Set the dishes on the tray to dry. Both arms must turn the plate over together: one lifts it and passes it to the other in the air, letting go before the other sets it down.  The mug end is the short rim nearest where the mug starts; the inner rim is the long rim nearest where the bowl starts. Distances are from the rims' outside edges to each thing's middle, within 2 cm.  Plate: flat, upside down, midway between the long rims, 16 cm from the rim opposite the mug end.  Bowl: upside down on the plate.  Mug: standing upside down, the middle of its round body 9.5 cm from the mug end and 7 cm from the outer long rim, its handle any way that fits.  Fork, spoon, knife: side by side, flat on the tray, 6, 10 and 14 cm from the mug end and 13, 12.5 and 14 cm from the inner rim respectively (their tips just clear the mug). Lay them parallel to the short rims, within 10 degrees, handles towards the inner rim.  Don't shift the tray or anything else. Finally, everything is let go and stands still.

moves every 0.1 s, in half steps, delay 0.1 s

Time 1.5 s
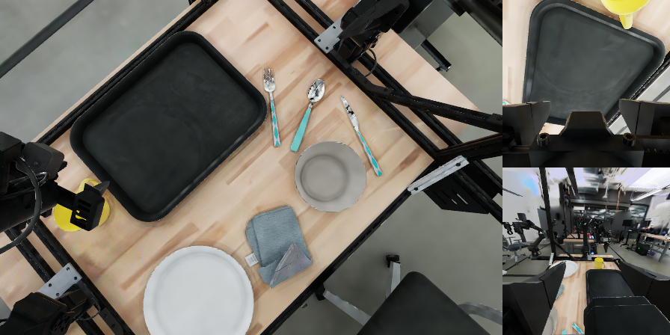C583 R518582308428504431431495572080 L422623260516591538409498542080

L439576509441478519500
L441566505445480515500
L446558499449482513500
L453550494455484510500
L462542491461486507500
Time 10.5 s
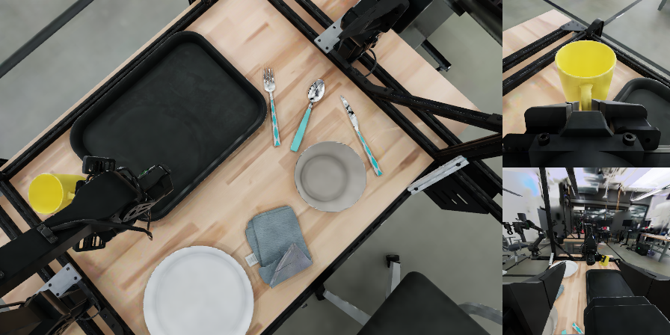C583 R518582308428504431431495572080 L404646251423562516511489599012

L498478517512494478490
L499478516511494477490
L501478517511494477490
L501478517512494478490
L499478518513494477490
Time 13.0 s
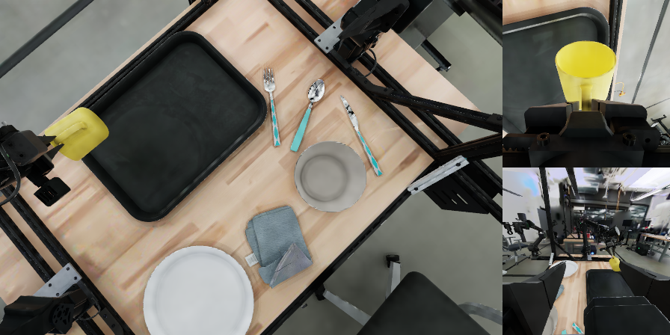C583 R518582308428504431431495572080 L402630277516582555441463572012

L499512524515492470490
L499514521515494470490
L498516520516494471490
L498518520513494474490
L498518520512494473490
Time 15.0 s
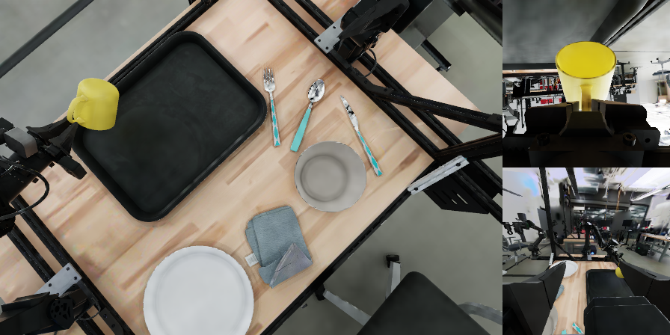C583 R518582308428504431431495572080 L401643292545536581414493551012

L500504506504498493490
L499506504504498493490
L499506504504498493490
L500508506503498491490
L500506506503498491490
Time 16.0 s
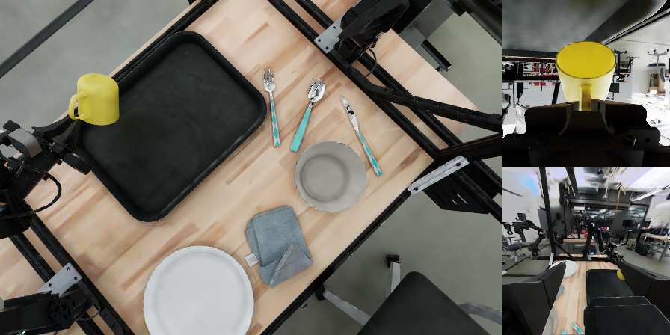C583 R518582308428504431431495572080 L400646294546526585412501547012

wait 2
L501512501500504497504
L503522503498506496500
L504526504497508494509
L503526506498508496500
L498522493496504499500
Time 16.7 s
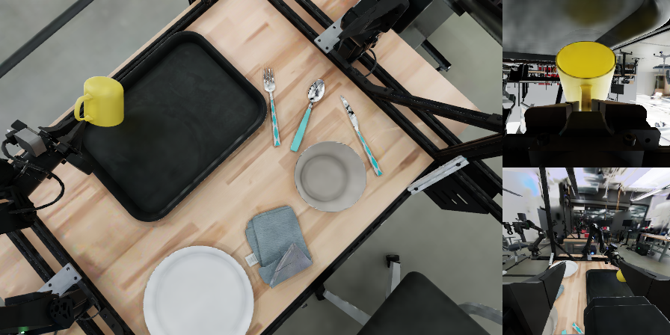C583 R518582308428504431431495572080 L401650295550526582414504551012

L492518482493502502500
L491512486494500503500
L491512486493500504500
L491516480490500505500
L488520478487498505500
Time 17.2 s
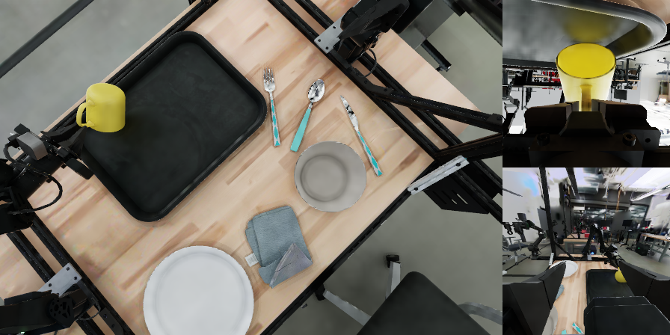C583 R518582308428504431431495572080 L399654292551530580415505552012

L488522478486498506500
L488522481488500507500
L490522482486500509500
L491522483485500508500
L492522485486500506500
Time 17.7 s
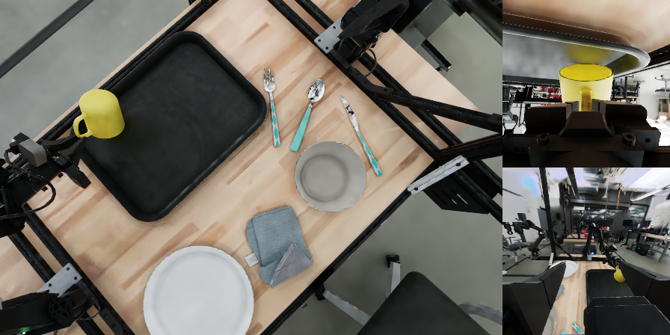C583 R518582308428504431431495572080 L397658287549541577415506552012

L494516489492500503500
L495512490493500504500
L494514492492498506500
L494516492489498506500
L496514493490500505500
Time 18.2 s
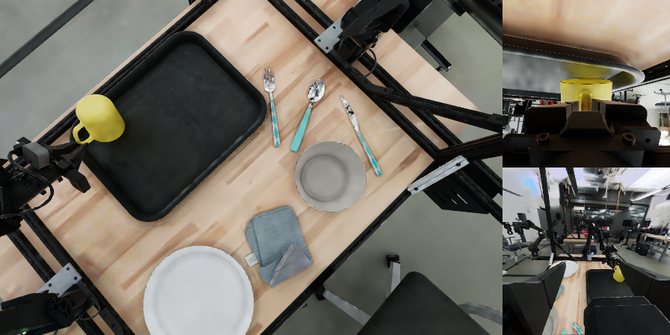C583 R518582308428504431431495572080 L395663284547551572414507551012

L496514493492500503500
L496514493493500504500
L497514492493500504500
L497512494493500504500
L497512497492498503500
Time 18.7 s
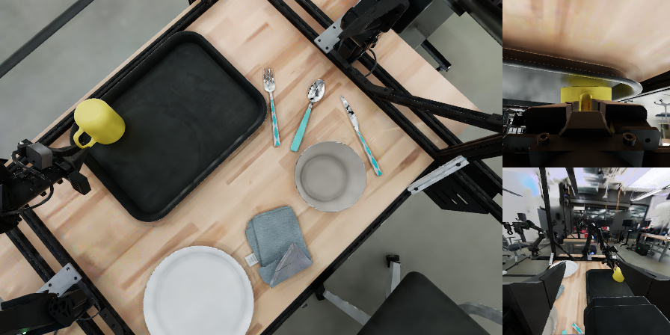C583 R518582308428504431431495572080 L394666282545557569414507551012

L497510497494498503500
L497510497494500503500
L497512494494500503500
L498510496494500503500
L498510496494500503500
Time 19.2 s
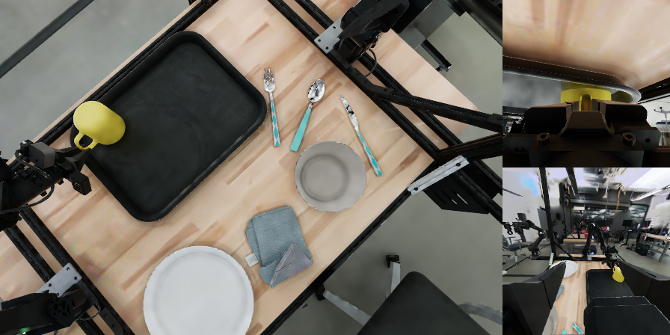C583 R518582308428504431431495572080 L394668282543561566414507550012

L499508499494500503500
L498510496493500502500
L498510496493498502500
L497510497494498503500
L497512497494500503500
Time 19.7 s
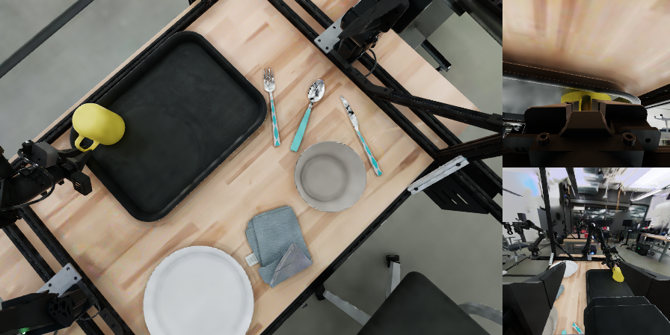C583 R518582308428504431431495572080 L393669281542565563414507550012

L499508499
L500504497
hold
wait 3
L498502496499500501505
L497502494
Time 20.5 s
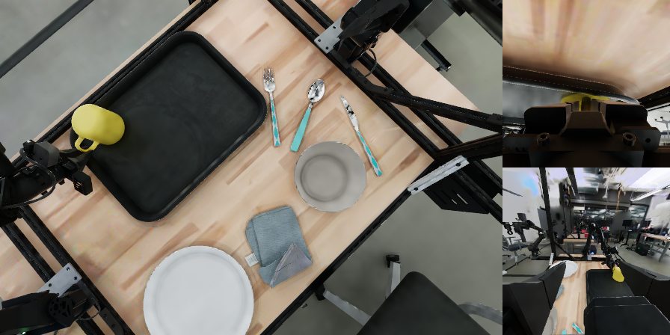C583 R518582308428504431431495572080 L393670281541567562414507550012

L496502493500498500490
L496502493
L497500494499500499524
L497500497499500499524
L497500500500500500519
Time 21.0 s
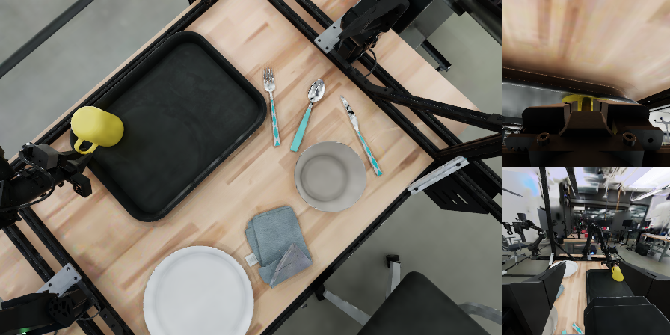C583 R518582308428504431431495572080 L393670280541567562414507550015

hold
hold
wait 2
L497490497500500500509
L496480493500500500509
L494472492500500500506
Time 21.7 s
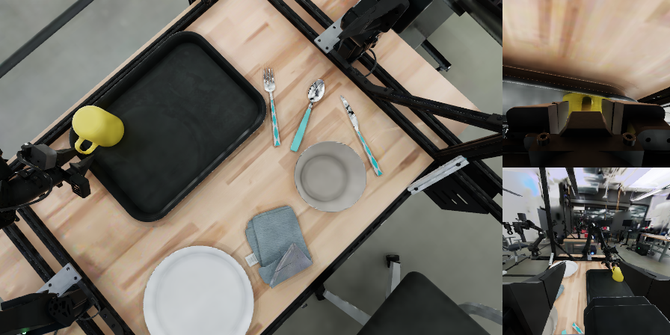C583 R518582308428504431431495572080 L393670279542566562414508550036

L496468493
L497466494
L497466494
L496466493
L498476496
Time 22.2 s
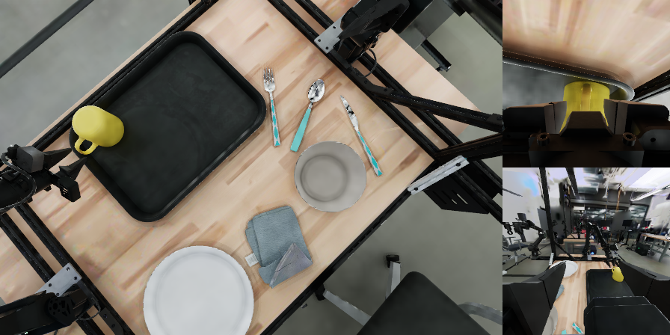C583 R518582308428504431431495572080 L390663277541568561413508549042

L500476497501502501508
L498472493501502501508
L496466493503502500505
L496468493
L497468494
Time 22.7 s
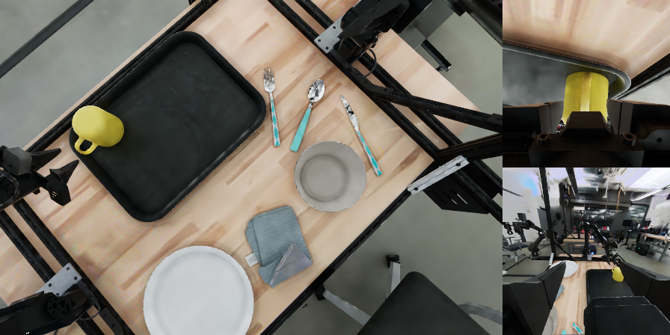C583 R518582308428504431431495572080 L389657275541568561413508549049

L496468493
L496466493
L498476496
L501488499
L503494500
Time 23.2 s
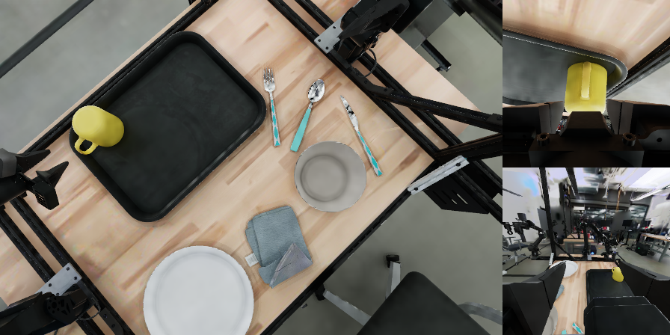C583 R518582308428504431431495572080 L388651273541568561413508549049

L501496501
L503496503
L503494503
L503494503
hold
hold
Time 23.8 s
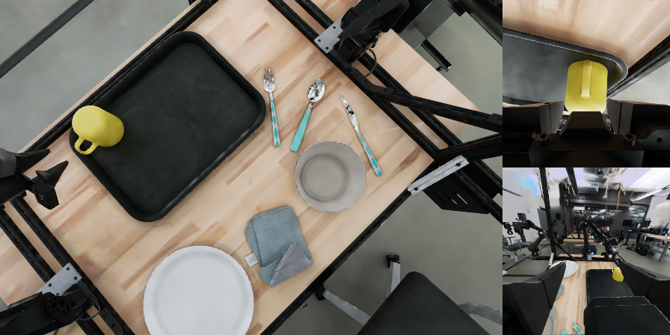C583 R518582308428504431431495572080 L388651273541567562414507550049

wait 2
L510502495497500497500
L536506485490504493500
L570512467481508488500
L599518447471512484500
L616524425460514481500
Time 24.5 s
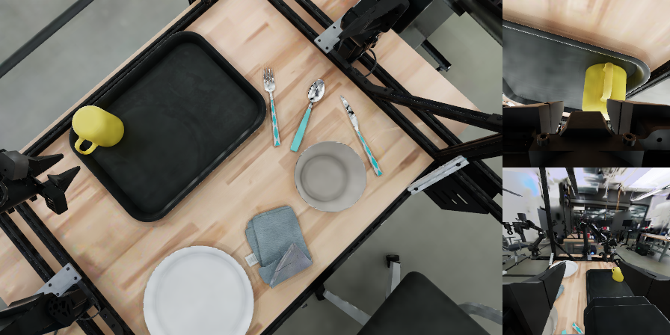C583 R518582308428504431431495572080 L398652269547570554416517552049

L623526401453516483500
L616528379449516488500
L603528364446516493500
L583526353445516500500
L560524351446516507500
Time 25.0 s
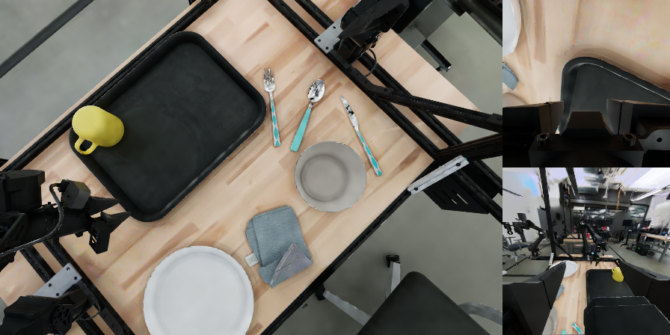C583 R518582308428504431431495572080 L426658241560579515426546549049

L536522359452514513500
L516520375460512517500
L504516397468510517500
L496510422476508513500
L494506453486504509500
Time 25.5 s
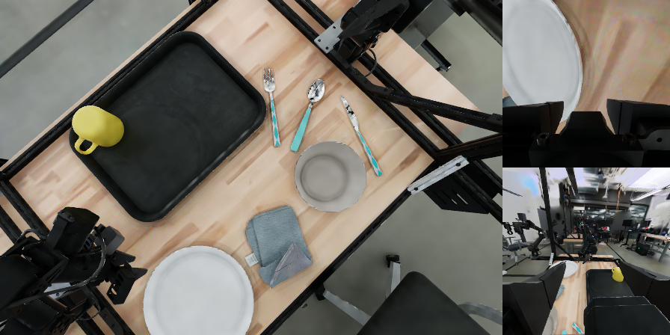C583 R518582308428504431431495572080 L432662210550584479425554539049

L497504483495502506500
hold
hold
hold
hold
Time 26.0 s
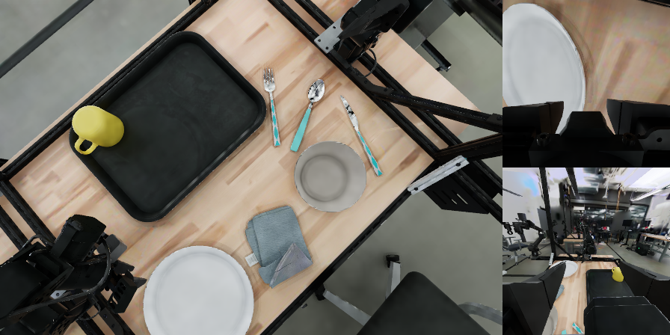C583 R518582308428504431431495572080 L432662206546585475424553538049

L506510497500500500479
L513520495500500500479
L515524492500500500487
L515524492
L515526492
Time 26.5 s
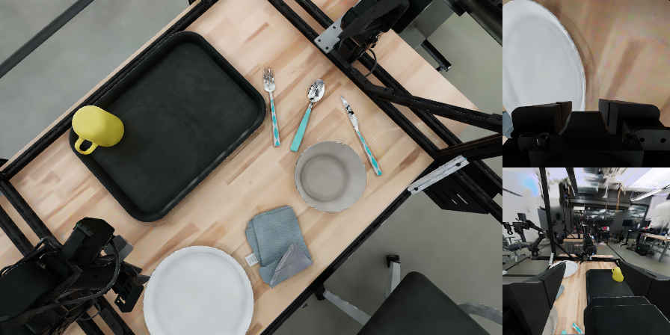C583 R518582308428504431431495572080 L434666205546585475424553539029

L514522494
L511518494
L507518493
L508518494500500500494
L508518494500500500494
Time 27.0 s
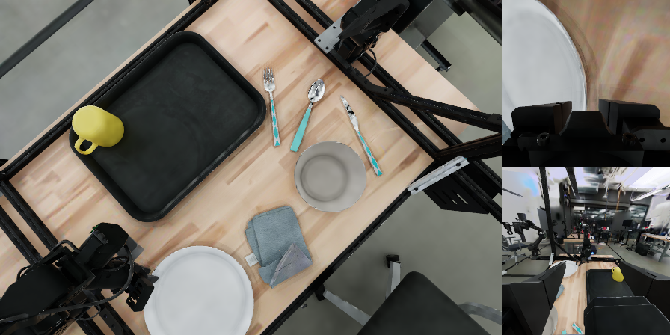C583 R518582308428504431431495572080 L437671203546585476424552539028

L504512496500500500473
L500506497500500500476
L499502499500500500488
L499502499500500500495
L499502501500500500495
